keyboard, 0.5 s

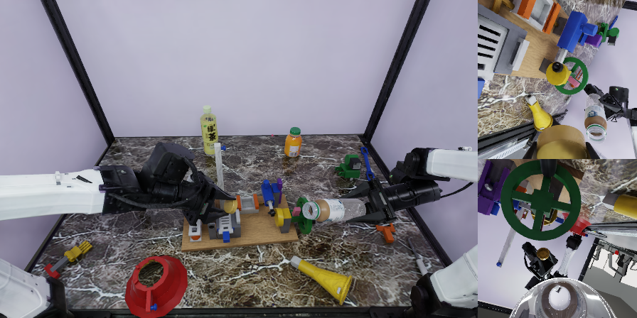R 261 495 381, -94 35 -3, 16 35 -92, 52. L -34 469 377, 75 60 28, 43 -76 49, 38. Camera 653, -1 65 76, 100 1 0

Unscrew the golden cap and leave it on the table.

R> x11 L> a68 f20 w20 k2 e1 j8 x11
